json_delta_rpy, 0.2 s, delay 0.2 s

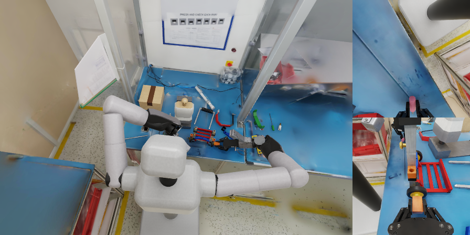R 324 -274 29, 12 85 -52, 99 -15 -2, 22. L 323 74 16, 11 25 -96, -85 53 4, 13. Camera -199 -34 1173, 52 3 -85, 7 -100 1

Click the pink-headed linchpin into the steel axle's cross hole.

{"right": {"grip": 0.00}, "left": {"position": {"x": 0.2, "y": -0.6, "z": 25.4}, "rotation": {"roll": -0.3, "pitch": 0.2, "yaw": 0.2}, "grip": 0.00}}
